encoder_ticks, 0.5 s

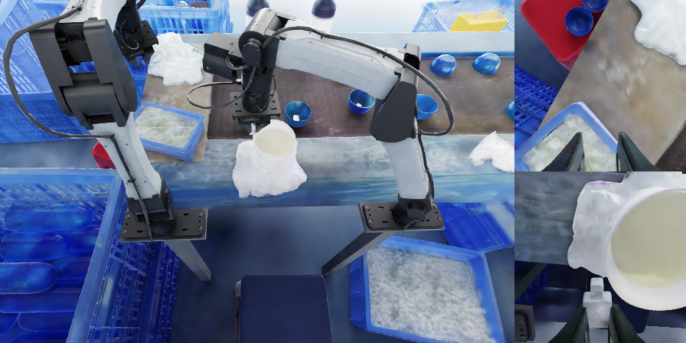R joints 67 125 128 -89 2 61, 178 80 177, 6 4 -100, 9 -100 -3, 16. L joints 6 102 98 -69 -8 -24, 393 374 203, 28 17 -94, 52 -85 0, 23. Camera -239 105 688, 50 -5 -87, -5 -100 3
2807,3473,3506,1030,2074,2744,16,2116,3211,3168,1268,1954,1770,23

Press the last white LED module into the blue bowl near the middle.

2742,3343,3091,1283,2071,2678,11,2116,3211,3168,1268,1954,1770,23
